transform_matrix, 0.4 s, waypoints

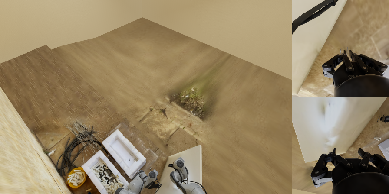R 475 -281 217, 17 -1 -99, 8 100 0, 88. L 376 -13 28, 0 0 -100, -6 100 0, 18. Camera 81 79 2026, 63 -5 -78, -7 -100 0
right matrix: -0.983 0.079 0.166 0.475 0.078 0.997 -0.013 -0.281 -0.166 0.000 -0.986 0.217; gripper: 0.088
left matrix: -0.998 -0.056 -0.002 0.376 -0.056 0.998 -0.004 -0.013 0.002 -0.003 -1.000 0.028; gripper: 0.018

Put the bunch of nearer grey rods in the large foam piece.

right gripper: 0.087
left matrix: -0.999 -0.050 0.000 0.377 -0.050 0.999 -0.002 -0.013 0.000 -0.002 -1.000 0.028; gripper: 0.000
